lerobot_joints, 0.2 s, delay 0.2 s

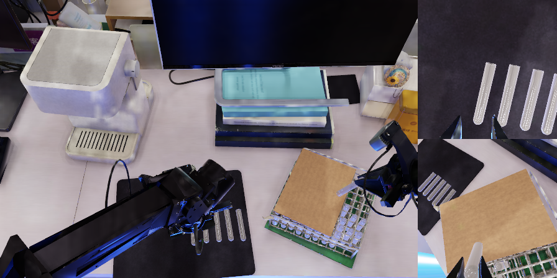R joints -14 94 80 -63 -48 -50, 354 -255 182, 29 68 -67, 72 -61 -32, 10. L joints -41 107 82 -53 -15 -58, 315 75 68, 25 7 -97, 30 -95 1, 22. Camera 3 -1 866, 54 4 -84, 2 -100 -4
{"right_j1.pos": -14.0, "right_j2.pos": 94.1, "right_j3.pos": 79.8, "right_j4.pos": -63.2, "right_j5.pos": -47.9, "right_j6.pos": -50.2, "right_grip.pos": 12, "left_j1.pos": -41.4, "left_j2.pos": 107.3, "left_j3.pos": 81.5, "left_j4.pos": -53.2, "left_j5.pos": -14.7, "left_j6.pos": -57.7, "left_grip.pos": 25}

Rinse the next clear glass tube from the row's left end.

{"right_j1.pos": -13.6, "right_j2.pos": 97.7, "right_j3.pos": 85.3, "right_j4.pos": -69.6, "right_j5.pos": -39.2, "right_j6.pos": -62.4, "right_grip.pos": 5, "left_j1.pos": -41.5, "left_j2.pos": 107.5, "left_j3.pos": 79.7, "left_j4.pos": -50.7, "left_j5.pos": -13.7, "left_j6.pos": -49.5, "left_grip.pos": 24}
